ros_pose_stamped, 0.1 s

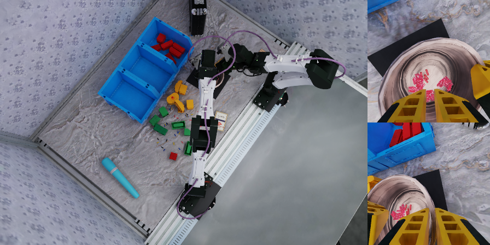R 274 -238 65, 67 18 -72, -6 -95 -30, 6. L 281 -158 70, 14 -33 -93, -38 -89 25, 10. Camera 87 285 1290, 11 -16 -98, -79 -61 1
right_pose: {position: {x: 0.2737, y: -0.2381, z: 0.0652}, orientation: {x: -0.922, y: 0.085, z: -0.353, w: 0.131}}
right_gripper: {position: 0.0062}
left_pose: {position: {x: 0.2813, y: -0.1578, z: 0.0705}, orientation: {x: 0.967, y: -0.181, z: 0.102, w: 0.150}}
left_gripper: {position: 0.0097}

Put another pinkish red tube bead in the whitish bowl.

right_pose: {position: {x: 0.2735, y: -0.2381, z: 0.0649}, orientation: {x: -0.922, y: 0.084, z: -0.353, w: 0.132}}
right_gripper: {position: 0.0017}
left_pose: {position: {x: 0.2590, y: -0.1203, z: 0.0939}, orientation: {x: 0.945, y: -0.277, z: 0.113, w: 0.130}}
left_gripper: {position: 0.0085}
